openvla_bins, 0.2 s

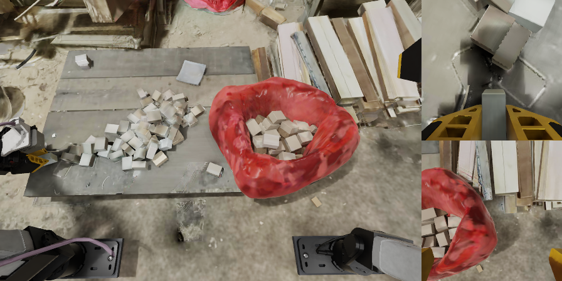R 347 -111 315, -3 -9 100, 100 -1 3, 94. L -437 45 538, 44 22 87, 36 84 -40, 16. Camera 548, 1 -40 -91

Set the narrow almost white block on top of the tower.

128 128 128 128 128 128 255 131 111 107 129 121 107 0
